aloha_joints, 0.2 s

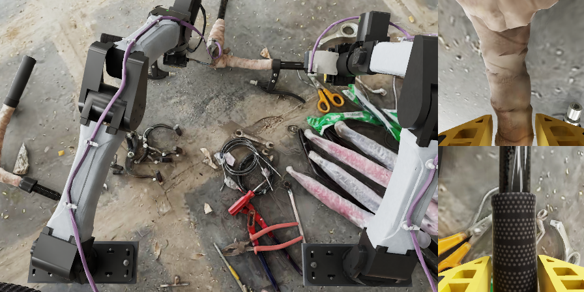R joints -6 140 80 -8 -14 -95, 490 -284 96, 40 19 -90, 91 -1 41, 31. L joints -18 168 131 -40 -11 79, 547 123 54, 28 10 -96, -96 11 -27, 29. Camera 54 5 921, 25 0 -97, 1 -100 0
[-0.320, 2.925, 2.291, -0.702, -0.188, 1.375, 0.31, -0.106, 2.440, 1.400, -0.134, -0.237, -1.655, 0.34]

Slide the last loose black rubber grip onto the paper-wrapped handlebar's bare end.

[-0.320, 2.934, 2.303, -0.714, -0.191, 1.363, 0.00, -0.033, 2.455, 1.406, -0.093, -0.159, -1.588, 0.31]
